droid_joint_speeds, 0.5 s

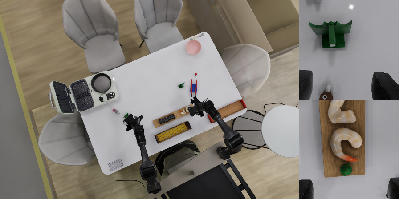R joints 7 105 -86 7 65 -84, 390 -224 106, 12 15 -98, 99 -2 12, 66. L joints -10 118 -97 12 48 -34, 499 243 105, 45 11 -89, 29 -96 2, 48. Camera 401 135 1497, 13 -5 -99, -42 -91 -1

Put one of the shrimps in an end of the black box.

[0.00, 0.00, 0.00, 0.00, 0.00, 0.00, 0.21, 0.00, 0.02, -0.02, 0.05, 0.01, -0.11, 0.43]
